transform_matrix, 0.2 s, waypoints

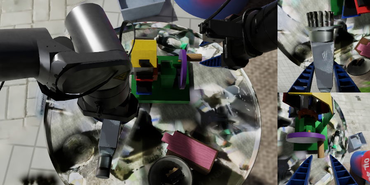R 533 -119 131, 18 53 -83, 98 0 21, 42. L 350 101 129, -7 -1 -100, -9 -100 1, 41. Camera 126 34 797, 41 1 -91, 3 -100 0
right matrix: -0.112 0.978 0.179 0.533 0.848 0.000 0.530 -0.119 0.518 0.211 -0.829 0.131; gripper: 0.042
left matrix: 0.994 -0.086 -0.071 0.350 -0.087 -0.996 -0.005 0.101 -0.071 0.011 -0.997 0.129; gripper: 0.041

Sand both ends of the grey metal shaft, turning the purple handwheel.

right matrix: -0.116 0.978 0.171 0.529 0.848 0.008 0.530 -0.122 0.517 0.206 -0.831 0.139
left matrix: 0.995 -0.072 -0.063 0.353 -0.072 -0.997 -0.006 0.110 -0.063 0.011 -0.998 0.124; gripper: 0.000
